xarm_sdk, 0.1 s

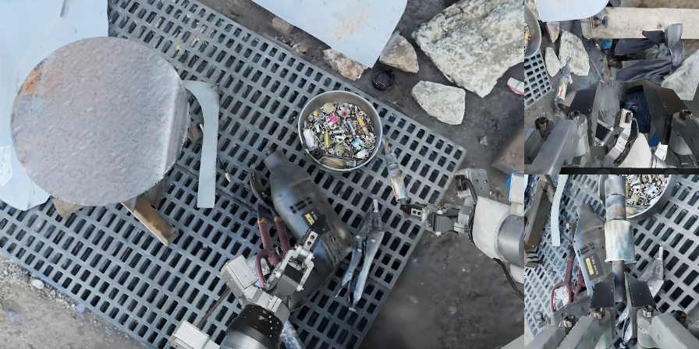R 303 -118 185, 59 29 -75, -25 -82 -52, 10. L 324 54 353, 50 -83 -24, 0 -27 96, 36. Camera 167 228 1373, 24 -14 -96, -50 -87 0
right.set_servo_cartesian([303.5, -118.0, 184.7, -145.4, -24.5, -32.9])
right.set_gripper_position(86)
left.set_servo_cartesian([323.7, 53.9, 352.9, 104.0, -7.8, 29.3])
left.set_gripper_position(300)

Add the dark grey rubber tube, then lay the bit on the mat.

right.set_servo_cartesian([308.4, -129.6, 165.6, -154.8, -27.0, -31.2])
right.set_gripper_position(0)
left.set_servo_cartesian([323.6, 53.9, 352.7, 104.0, -7.7, 29.4])
left.set_gripper_position(305)
